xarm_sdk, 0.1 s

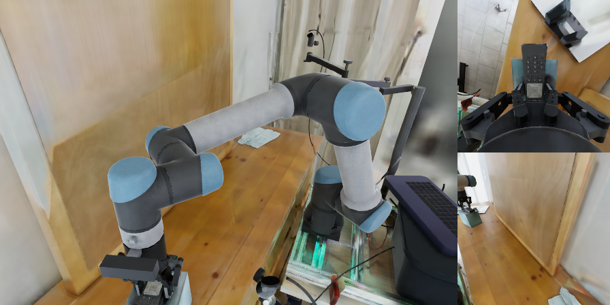R 298 622 161, 0 0 -100, 95 30 0, 49. Camera -2 915 704, 35 -80 -49, -92 -40 0
arm.set_servo_cartesian([298.2, 622.5, 160.6, 179.9, 0.0, 107.4])
arm.set_gripper_position(489)

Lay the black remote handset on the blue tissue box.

arm.set_servo_cartesian([297.8, 622.0, 160.2, 180.3, 0.3, 106.9])
arm.set_gripper_position(850)
